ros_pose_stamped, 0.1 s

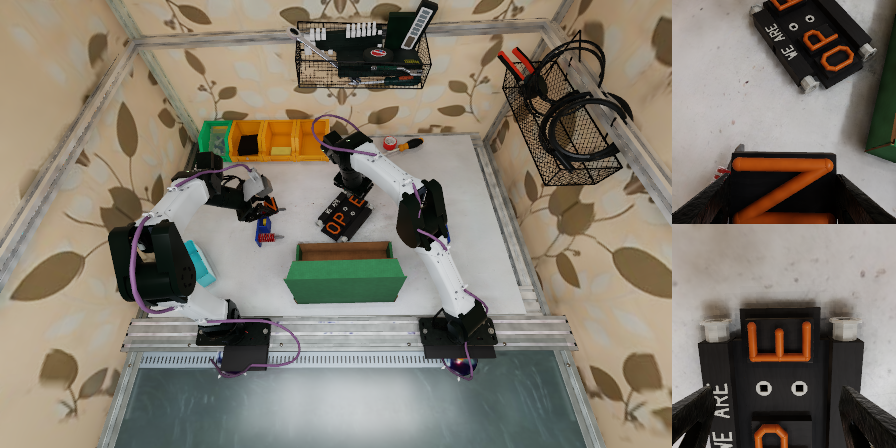R 420 -40 92, 19 -12 -98, -61 -79 -3, 62. L 335 221 152, 25 -65 -71, -94 -35 0, 53. Camera -114 -4 840, 49 3 -87, 0 -100 -4
right_pose: {position: {x: 0.4199, y: -0.0399, z: 0.0920}, orientation: {x: 0.940, y: -0.324, z: 0.109, w: 0.024}}
right_gripper: {position: 0.0621}
left_pose: {position: {x: 0.3347, y: 0.2212, z: 0.1520}, orientation: {x: 0.761, y: -0.527, z: 0.311, w: 0.214}}
left_gripper: {position: 0.0530}

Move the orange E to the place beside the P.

right_pose: {position: {x: 0.4278, y: -0.0465, z: 0.0726}, orientation: {x: 0.940, y: -0.316, z: 0.120, w: 0.043}}
right_gripper: {position: 0.0614}
left_pose: {position: {x: 0.3348, y: 0.2213, z: 0.1520}, orientation: {x: 0.761, y: -0.527, z: 0.311, w: 0.214}}
left_gripper: {position: 0.0463}
